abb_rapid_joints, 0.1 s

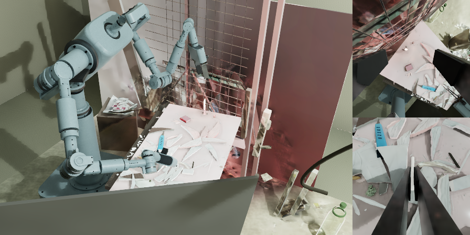R joints -7 49 19 -91 91 42 -61, 391 -132 34, 3 71 -71, 100 -5 -1, 5. L joints 2 109 -89 -119 27 143 -28, 410 395 275, 29 0 -96, 62 -76 19, 88. Camera 922 -1475 1290, -28 78 -56, 94 34 0
T_ROB_R: MoveAbsJ [-6.9,48.7,18.5,-90.9,91.2,42.5,-61.2], vmax, fine, tool0;
T_ROB_R: g_MoveTo 4.7;
T_ROB_L: MoveAbsJ [1.7,108.6,-88.7,-119.4,27.3,143.0,-27.6], vmax, fine, tool0;
T_ROB_L: g_MoveTo 87.7;

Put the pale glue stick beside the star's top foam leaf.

T_ROB_R: MoveAbsJ [-5.6,48.1,18.3,-92.6,90.4,43.2,-58.9], vmax, fine, tool0;
T_ROB_R: g_MoveTo 0.7;
